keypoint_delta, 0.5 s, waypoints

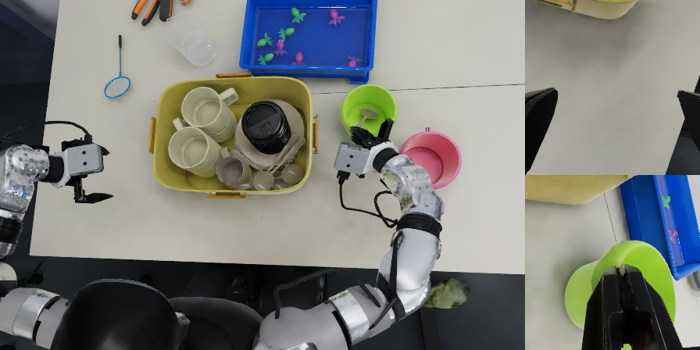R 48 766 214, -47 56 69, 22 -68 70, 4. L -445 680 125, 34 94 5, 19 -2 -98, 83. Camera 874, -18 97 16, 98 18 0

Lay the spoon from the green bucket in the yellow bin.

R494451492501499503499505497 L500500500501500495499501504
